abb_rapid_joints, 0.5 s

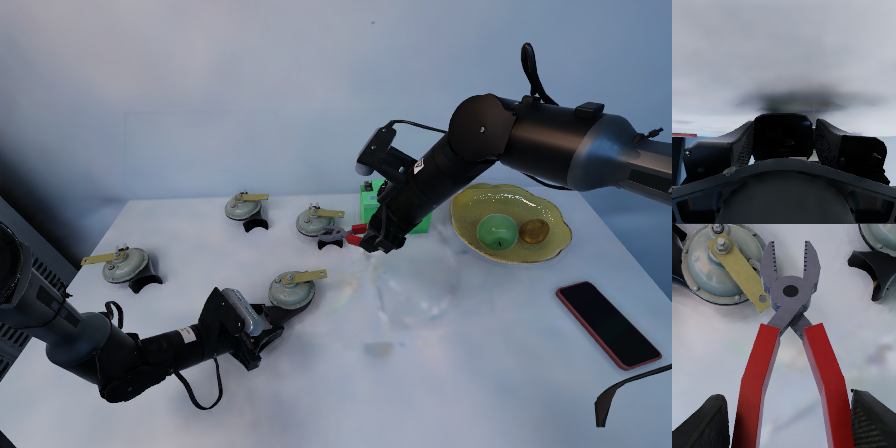R joints 29 97 -82 20 53 -43, 336 -28 196, 22 44 -87, 90 -44 1, 46. L joints 4 110 -18 55 -58 -4, 285 160 24, 53 -65 -54, 77 64 -3, 53. Camera 12 24 548, 70 1 -72, -2 -100 -4
T_ROB_R: MoveAbsJ [29.0,97.1,-81.8,20.0,52.6,-42.6], vmax, fine, tool0;
T_ROB_R: g_MoveTo 46.1;
T_ROB_L: MoveAbsJ [4.0,110.2,-17.9,54.5,-57.8,-3.9], vmax, fine, tool0;
T_ROB_L: g_MoveTo 53.0;

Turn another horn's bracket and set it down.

T_ROB_R: g_MoveTo 43.7;
T_ROB_L: MoveAbsJ [3.7,110.0,-17.7,54.4,-57.8,-4.4], vmax, fine, tool0;
T_ROB_L: g_MoveTo 74.0;
